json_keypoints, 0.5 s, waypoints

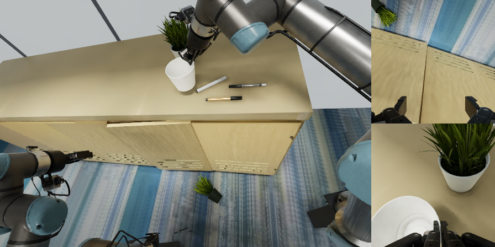R 579 -9 964, 39 34 -85, 41 -89 -17, 5. L 375 531 846, 46 -1 -89, 1 100 -1, 88. Camera 5 2 1394, 57 12 -82, -18 -95 -26
{"right": {"points": [532.4, -50.5, 1066.1, 573.9, 2.1, 965.7, 584.2, -20.3, 961.4]}, "left": {"points": [320.5, 531.6, 952.6, 375.8, 584.3, 845.6, 374.7, 476.8, 846.1]}}

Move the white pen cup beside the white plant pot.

{"right": {"points": [618.2, -188.9, 1065.9, 661.0, -138.4, 965.3, 669.2, -156.3, 961.8]}}
